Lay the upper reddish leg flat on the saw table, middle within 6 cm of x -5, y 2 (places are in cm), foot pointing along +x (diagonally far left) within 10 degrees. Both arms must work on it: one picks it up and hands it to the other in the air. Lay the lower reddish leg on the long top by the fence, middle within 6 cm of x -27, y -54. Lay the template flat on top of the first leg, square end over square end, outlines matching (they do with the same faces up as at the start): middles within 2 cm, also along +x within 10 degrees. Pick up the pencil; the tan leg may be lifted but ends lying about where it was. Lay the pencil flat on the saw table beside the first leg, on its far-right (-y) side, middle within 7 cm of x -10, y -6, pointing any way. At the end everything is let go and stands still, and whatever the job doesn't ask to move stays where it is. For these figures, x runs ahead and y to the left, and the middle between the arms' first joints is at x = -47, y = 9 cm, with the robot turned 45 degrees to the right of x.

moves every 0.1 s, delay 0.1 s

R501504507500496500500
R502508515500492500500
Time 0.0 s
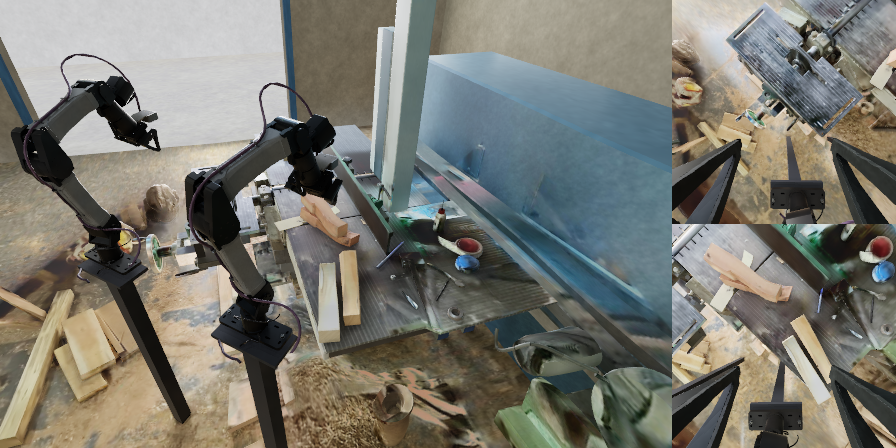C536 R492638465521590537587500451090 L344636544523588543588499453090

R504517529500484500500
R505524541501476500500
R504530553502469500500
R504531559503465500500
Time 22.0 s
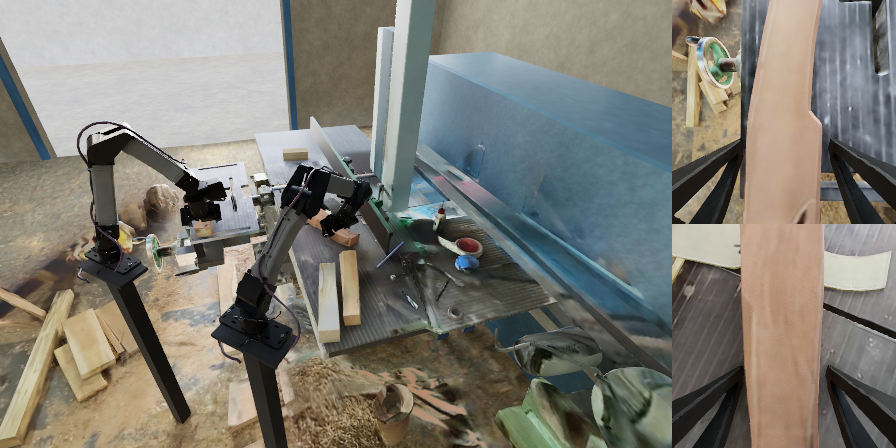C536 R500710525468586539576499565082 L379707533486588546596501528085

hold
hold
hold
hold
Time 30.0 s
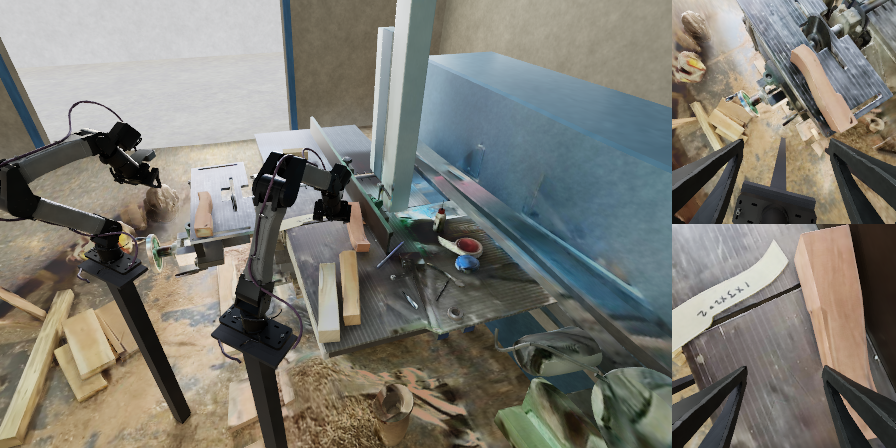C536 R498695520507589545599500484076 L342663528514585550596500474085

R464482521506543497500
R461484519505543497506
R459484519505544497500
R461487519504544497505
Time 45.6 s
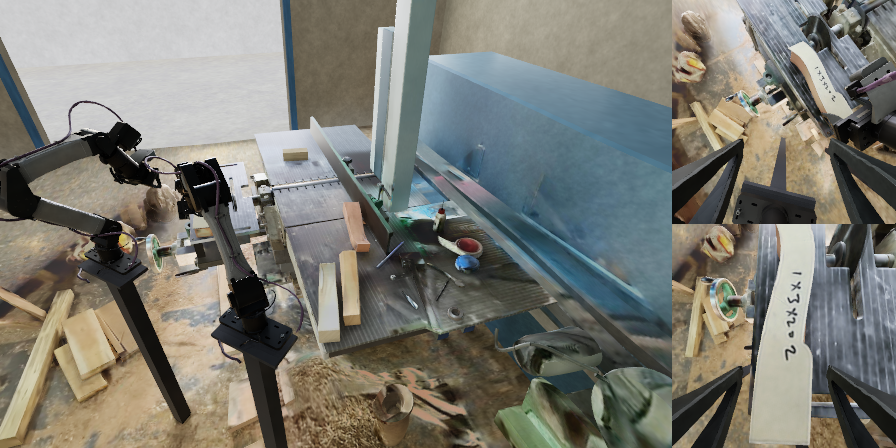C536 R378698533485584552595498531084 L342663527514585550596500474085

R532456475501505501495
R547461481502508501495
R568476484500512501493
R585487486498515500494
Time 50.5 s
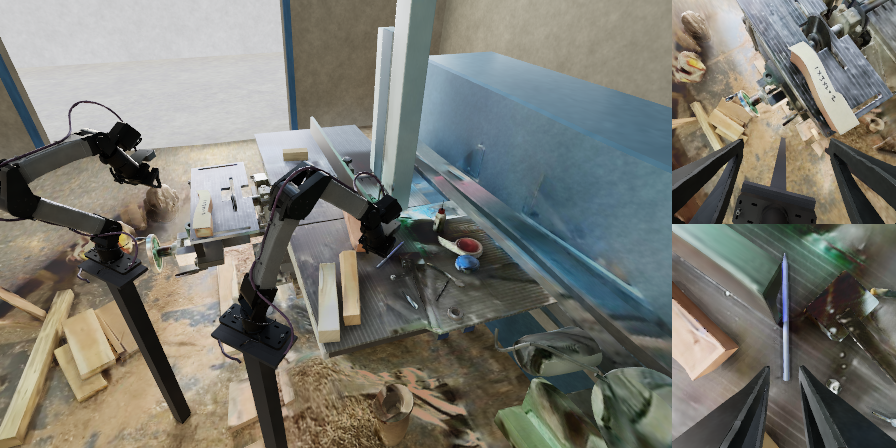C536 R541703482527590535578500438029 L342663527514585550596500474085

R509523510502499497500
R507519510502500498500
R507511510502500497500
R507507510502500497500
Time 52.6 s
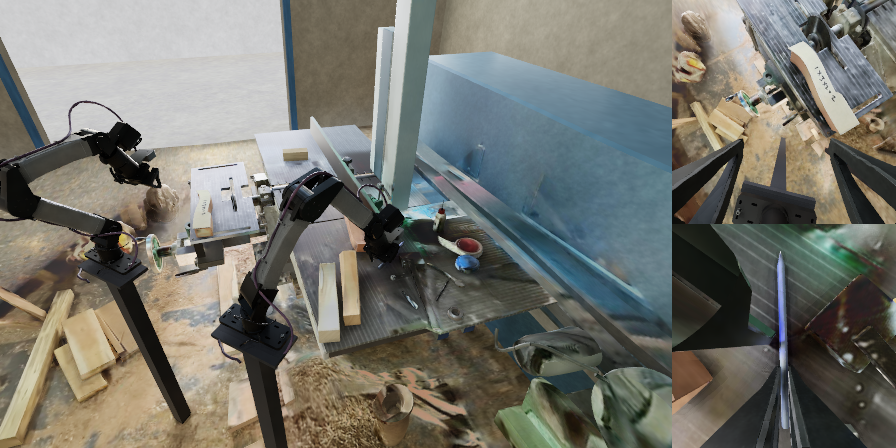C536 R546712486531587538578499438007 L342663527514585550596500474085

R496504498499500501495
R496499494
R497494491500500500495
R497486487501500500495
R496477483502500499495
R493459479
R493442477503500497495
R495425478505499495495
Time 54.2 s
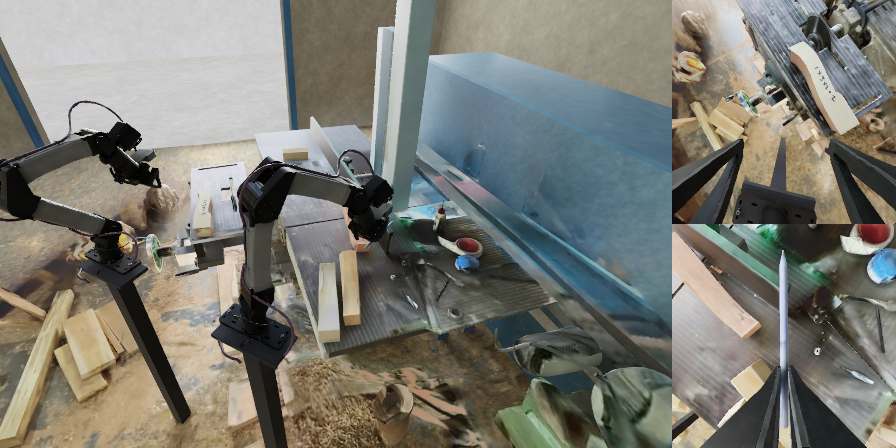C536 R529681475528587540581500442007 L342663527514585550596500474085

R432487532506485497495
R439484531507488496495
R444482532508489495495
R448481533508491495495
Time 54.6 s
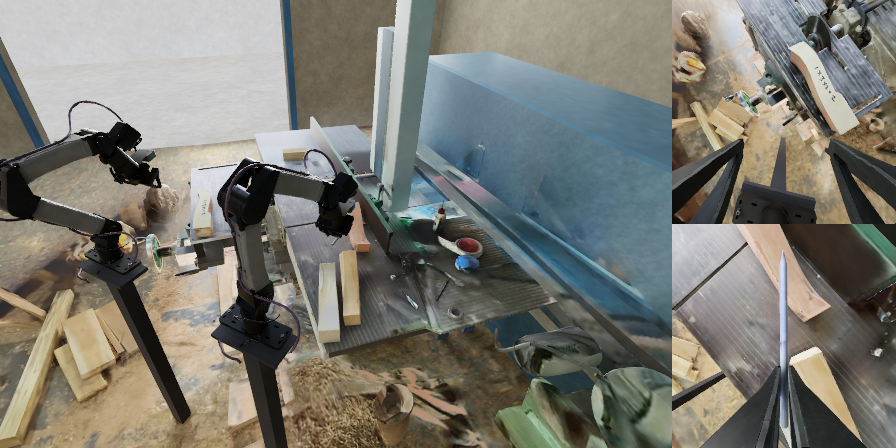C536 R503684484516590542592503460007 L342663527514585550596500474085

R450482533509491496495
R451483532509492496495
R451484532509492497495
R449483534510492497495
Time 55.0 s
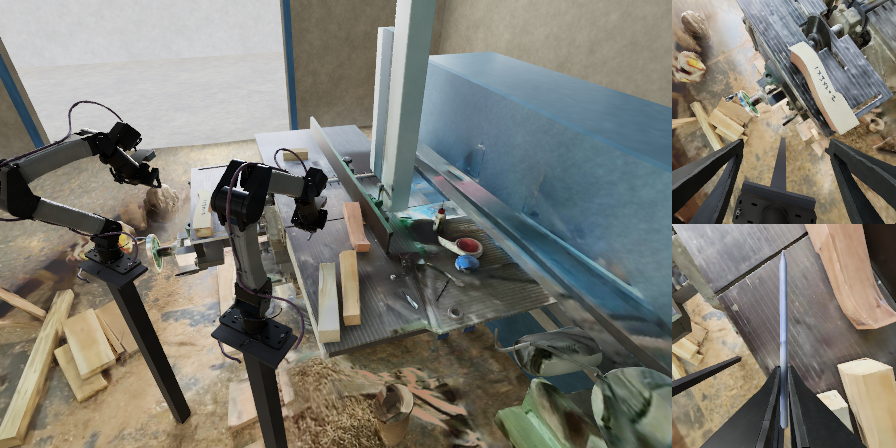C536 R482686493508590542597503475007 L342663527514585550596500474085

R448484536510492498495
R446488537509492499495
R445490539508492499495
R442487544509491500495
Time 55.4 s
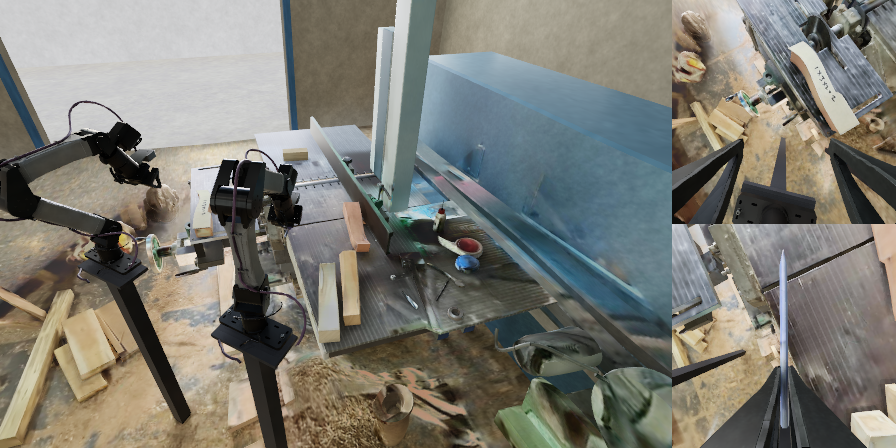C536 R461689500501591542599503489007 L342663527514585550596500474085

R439483549511490500495
R437483551511490501495
R436484550510490502495
R435485549509490503495
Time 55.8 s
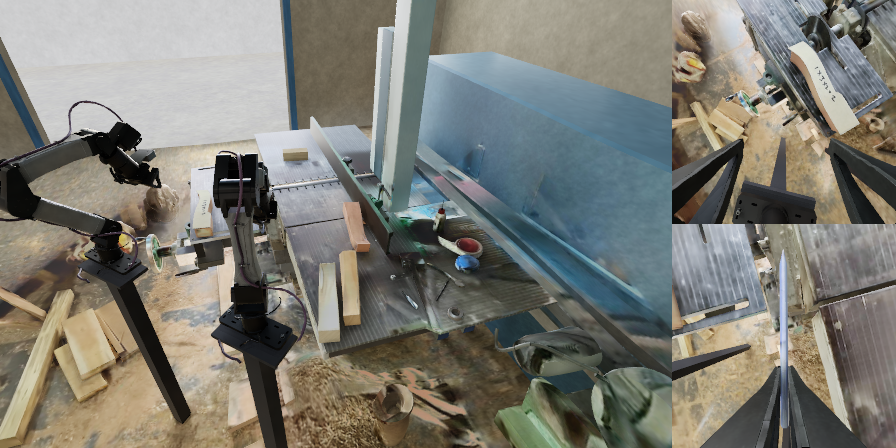C536 R438692511495591541600503505007 L342663527514585550596500474085

R434485548509489503495
R434485545508489503495
R436486541507489503495
R449494536506492503495
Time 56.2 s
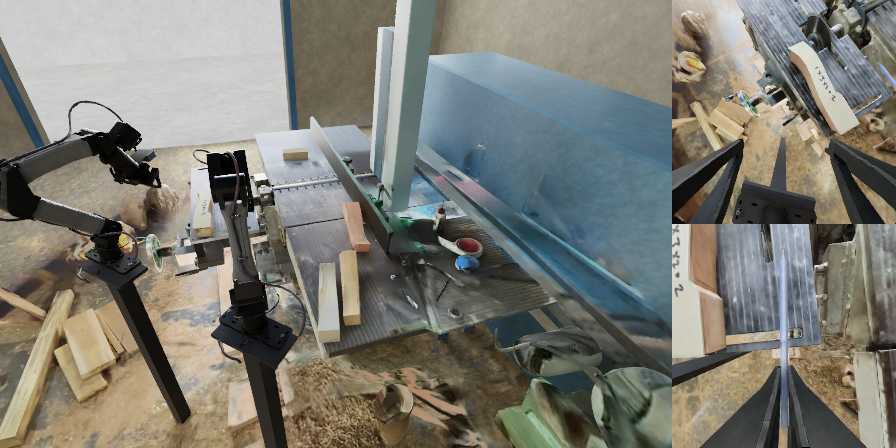C536 R415694523487591540598505521007 L342663527514585550596500474085

R461502532505494503495
R478511526505498503495
R488515523505499503495
R493509521507500503495
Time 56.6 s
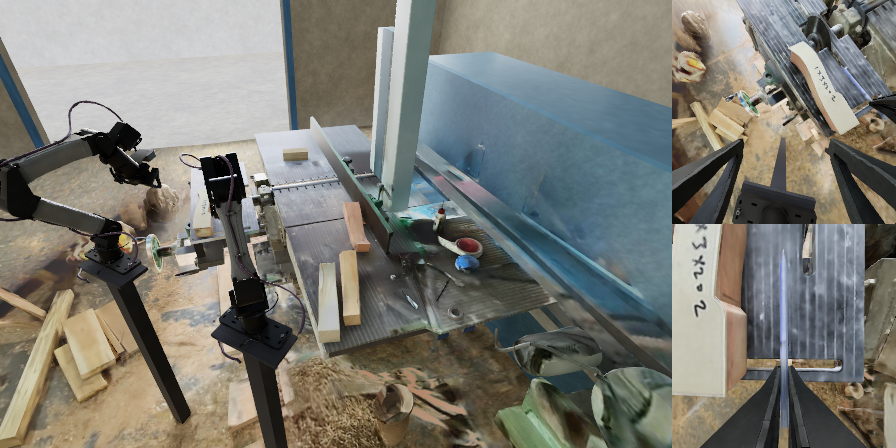C536 R402703530485592537596505528007 L342663527514585550596500474085

R493502524509500504495
R492495525510500505495
R493498522508500504495
R495499519507500503495
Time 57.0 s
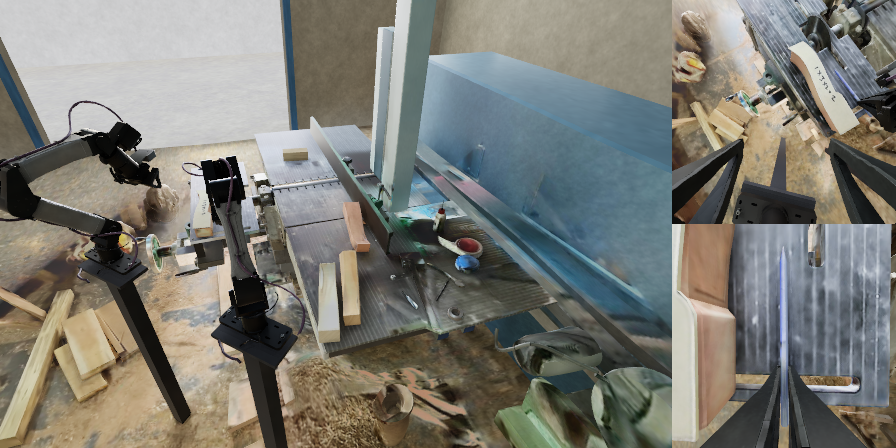C536 R401709532484591539596505528007 L342663527514585550596500474085

R496500515505500503495
R498498511504500502495
R499496508503500502495
R499496506503500502495
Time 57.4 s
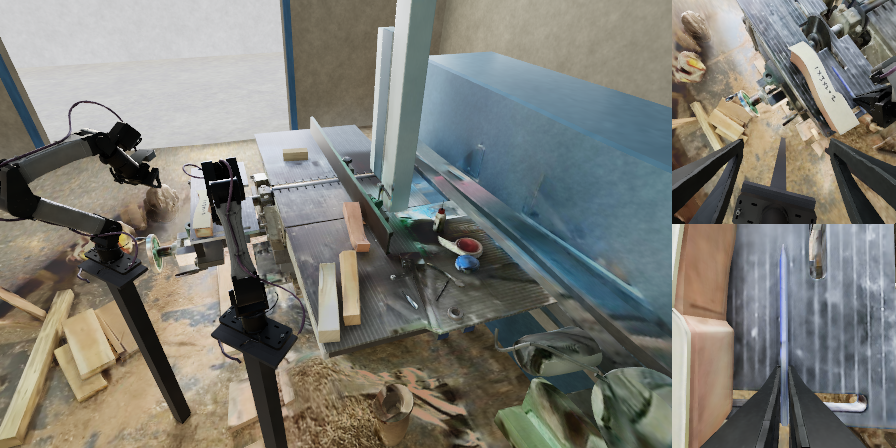C536 R400710535483589542596505528007 L342663527514585550596500474085

R499496506503500502495
R499496506502500502495
R499496506503500502495
R500496506503501502495
R500496506
R500496505
R501497503
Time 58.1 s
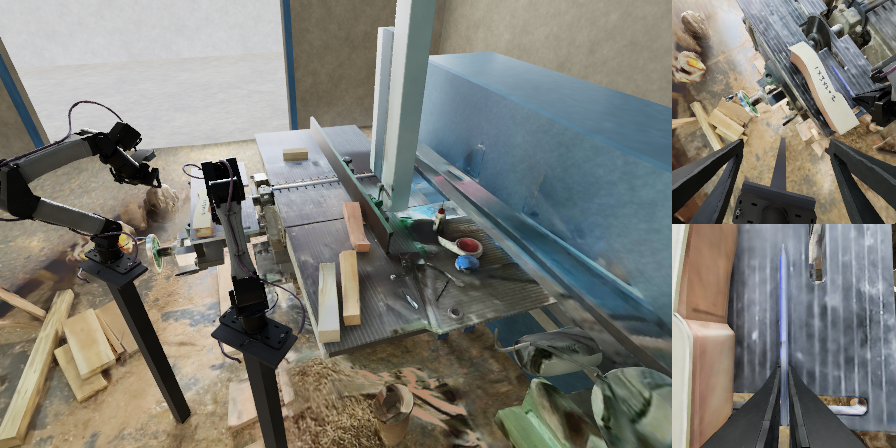C536 R400710536483589543596505528007 L342663527514585550596500474085

R501497502
R501498501
R500498500
R500498500
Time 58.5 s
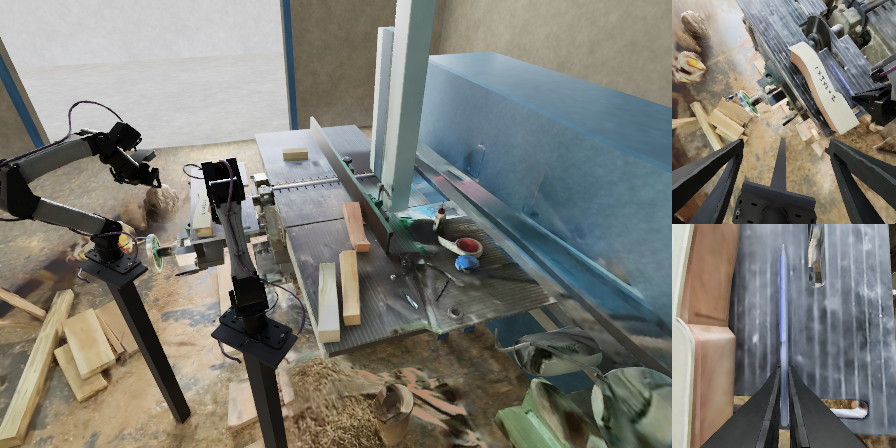C536 R400710537482588544596505528007 L342663527514585550596500474085

R500498499
R500498499
R500498499
hold
R500498499
hold
R500498499
R500498499
R500498499
R500498500
hold
R501498500499500500523
R501498499499499500523
R500498500500499500517
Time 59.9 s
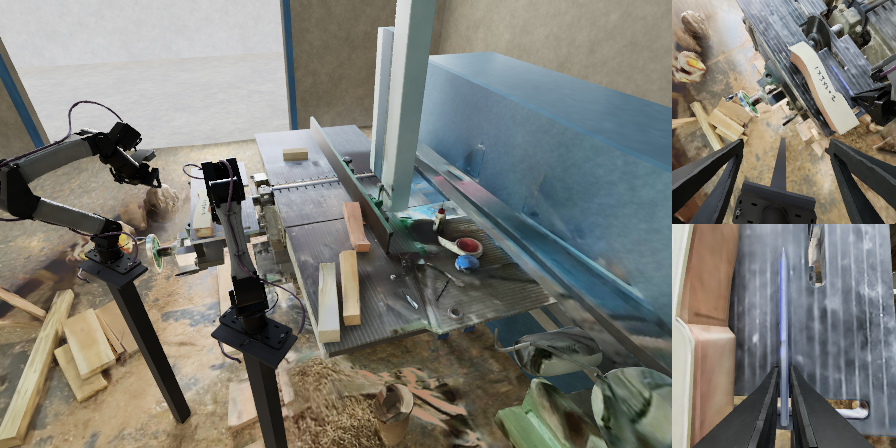C536 R399710536482588543596506528019 L342663527514585550596500474085

R500498501
R501498501
R501498501
R503490497
R504482493
R508466485
R511450481
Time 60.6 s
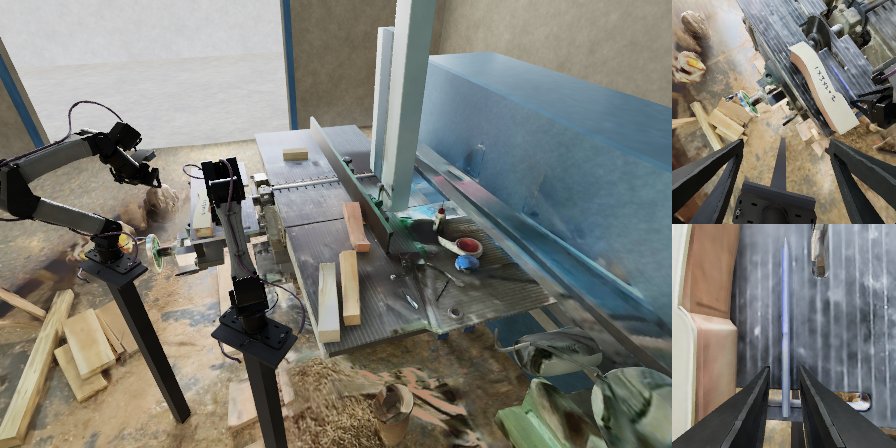C536 R400710534482589541596507528028 L342663527514585550596500474085

R517440479504498499515
R523440477506496499515
R530449473506494498526
R534458470505492497519
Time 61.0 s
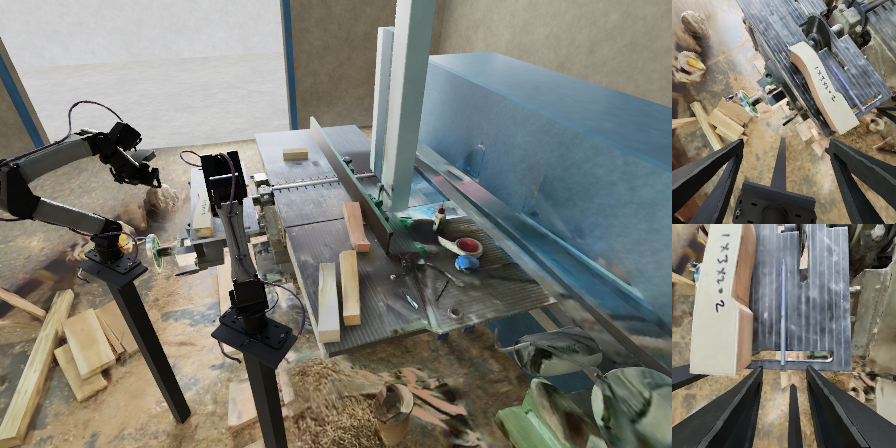C536 R406693526482588544595505529047 L342663527514585550596500474085

R531463471504491497525
R527463474505490498516
R521467478505491498518
R517472480504491499510
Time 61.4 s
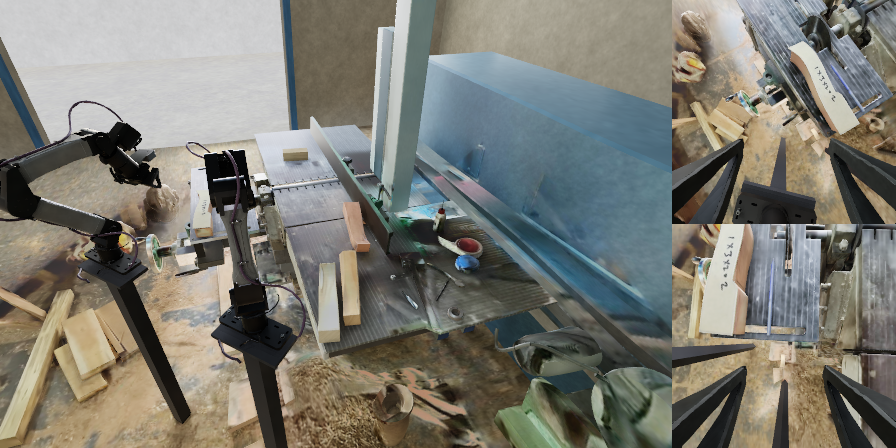C536 R417681516482587546594501534079 L342663527514585550596500474085

R511480486503493499509
R507487490502494500500
R502492495501495500500
R499495498501496501500
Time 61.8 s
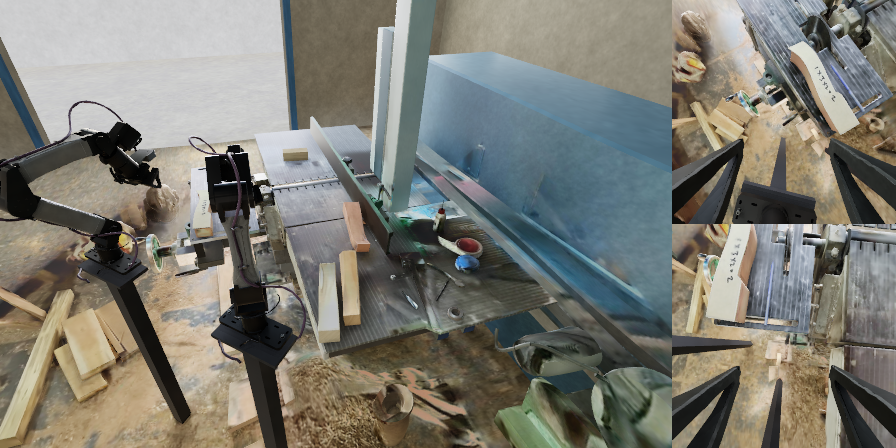C536 R422675511482586547592499538089 L342663527514585550596500474085

R498495501502497501500
R497494502503498501500
R498494503503498501500
R498494503503498501500
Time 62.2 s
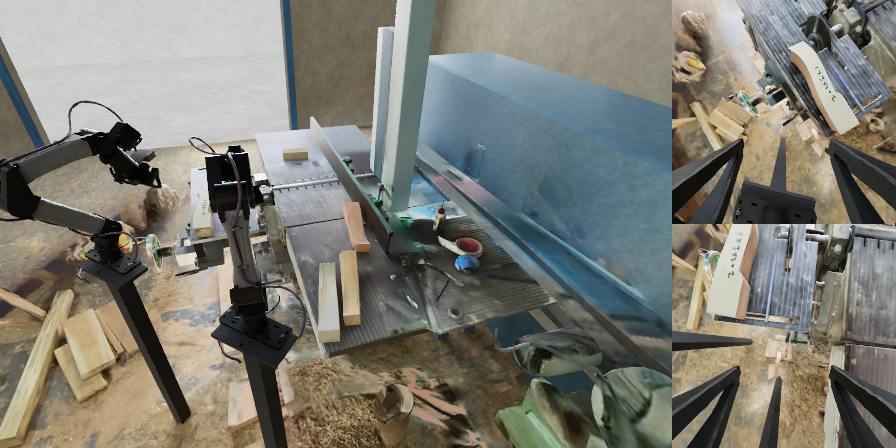C536 R422676510481587545592499540089 L342663527514585550596500474085

R498493503503498501500
R498494503
R499495504
R499497503
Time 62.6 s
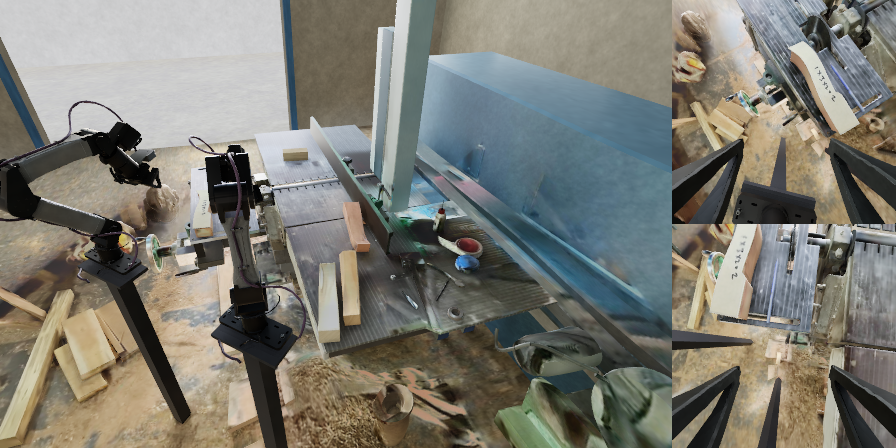C536 R421675510480586546591499542089 L342663527514585550596500474085

R500498503
R500499502
hold
hold
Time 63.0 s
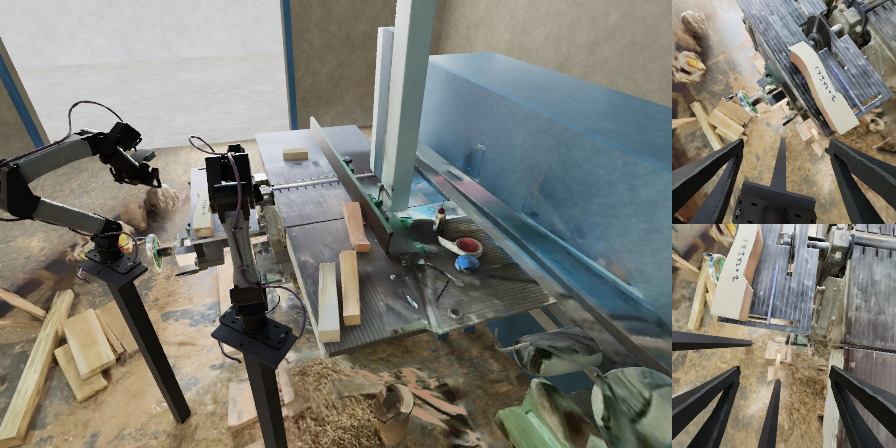C536 R421674511479586547591499542089 L342663527514585550596500474085

hold
hold
hold
hold
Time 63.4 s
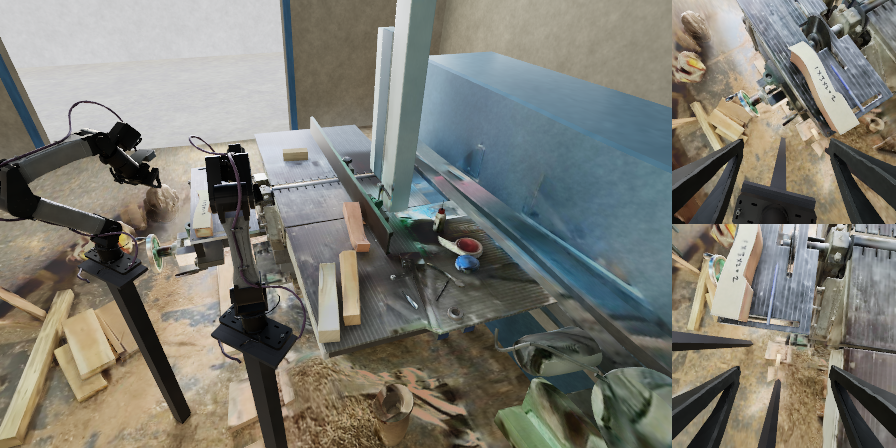C536 R421674511479586547591499542089 L342663527514585550596500474085

hold
hold
hold
hold
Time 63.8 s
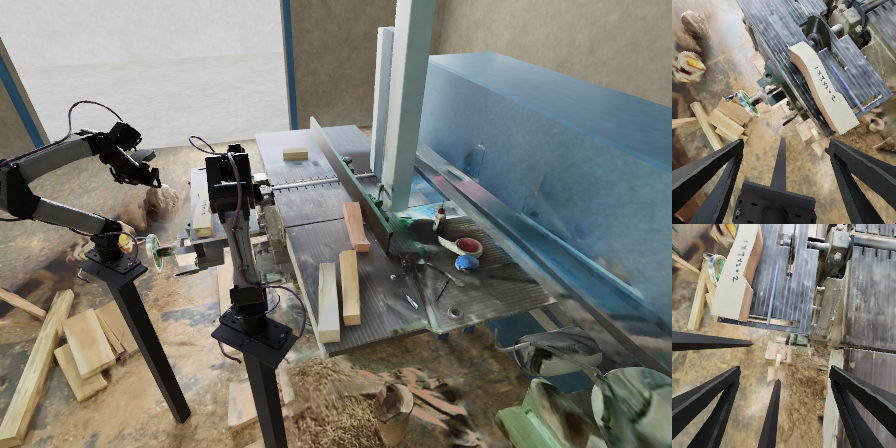C536 R421674511479586547591499542089 L342663527514585550596500474085

hold
hold
hold
hold
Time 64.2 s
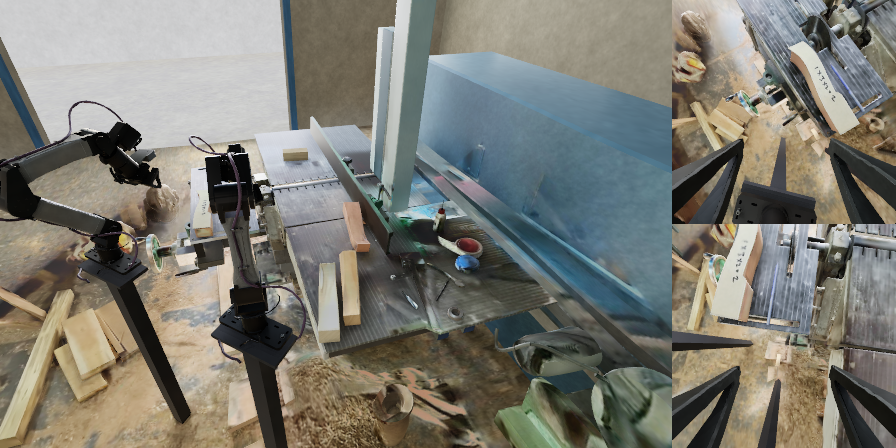C536 R421674511479586547591499542089 L342663527514585550596500474085

done
